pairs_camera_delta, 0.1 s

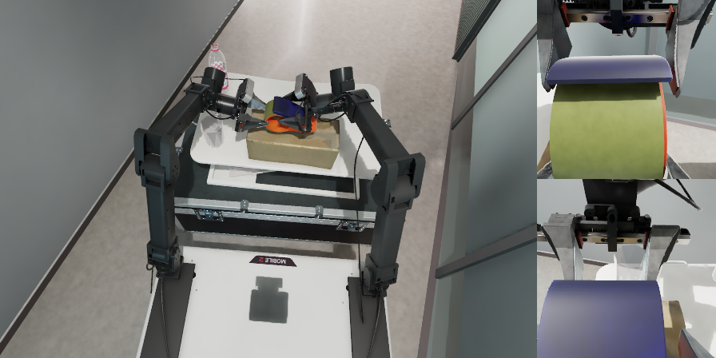R 46 -205 904, -94 6 34, 12 -87 48, 83. L -9 -196 930, 96 21 18, -10 86 -50, 59. Camera 935, 1 -48 -88

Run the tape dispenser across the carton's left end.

R: position x=-1 y=-1 z=-3 rotation rx=-0.4 ry=-1.3 rz=-0.1 grip=+1 | L: position x=+0 y=+2 z=+1 rotation rx=+0.5 ry=+0.3 rz=+0.3 grip=-41
